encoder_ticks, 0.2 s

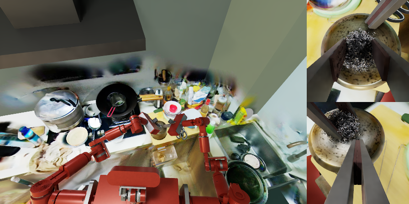R joints 149 -84 -100 -65 51 93 -45, 539 -122 118, 30 64 -70, 90 -43 0, 0. L joints -143 -110 151 -65 -32 70 -13, 535 -73 121, 34 -49 -81, -82 -57 0, 31. Camera -90 -61 1135, 65 2 -76, 4 -100 0
3741,1094,907,1307,2624,3105,1539,0,416,802,3769,1308,1689,2847,1901,31

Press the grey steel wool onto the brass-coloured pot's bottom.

3741,1094,907,1307,2624,3105,1539,0,417,800,3771,1313,1692,2847,1899,20
